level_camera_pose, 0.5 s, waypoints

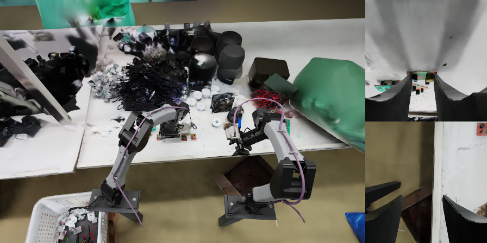R 246 849 380, -70 71 -7, -12 -2 99, 54. L -94 989 517, -18 98 -2, 11 0 -99, 29. Camera 1003, 2 85 53, 100 -2 0
R561712345430571493488498599054 L477747379482598498511500401029

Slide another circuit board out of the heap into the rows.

R561712345431572493488498599054 L478737381483599498512500401018
